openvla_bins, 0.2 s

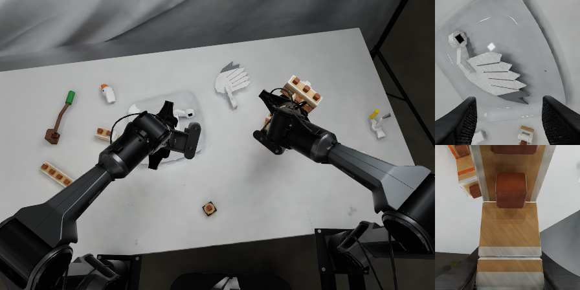R 188 -94 757, 27 -28 92, -78 -62 4, 31. L -135 -22 755, -4 0 100, -25 97 -1, 52. Camera 840, -6 -40 -92

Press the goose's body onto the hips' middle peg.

127 128 139 122 141 105 0 128 128 128 128 128 128 132
